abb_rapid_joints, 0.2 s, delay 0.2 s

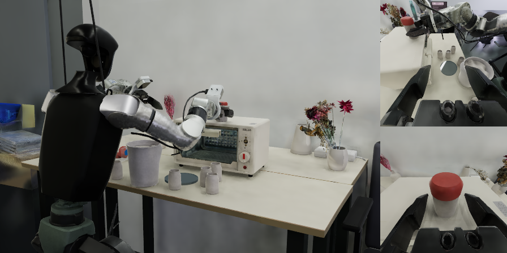R joints -59 -47 8 9 59 40 -16, 458 -194 210, 97 7 -22, 7 -100 -1, 67. L joints -86 47 -38 26 -43 28 -77, 326 12 230, -8 -91 -41, -100 8 1, 63. Camera -730 -816 412, 83 53 -18, 54 -84 0
T_ROB_R: MoveAbsJ [-58.9,-47.2,8.0,9.3,59.2,40.3,-16.1], vmax, fine, tool0;
T_ROB_R: g_MoveTo 66.8;
T_ROB_L: MoveAbsJ [-85.8,46.8,-37.7,25.9,-42.8,27.8,-76.9], vmax, fine, tool0;
T_ROB_L: g_MoveTo 62.6;

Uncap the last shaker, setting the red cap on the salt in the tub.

T_ROB_R: MoveAbsJ [-59.1,-47.2,8.2,9.7,59.1,40.3,-15.9], vmax, fine, tool0;
T_ROB_R: g_MoveTo 29.8;
T_ROB_L: g_MoveTo 63.1;
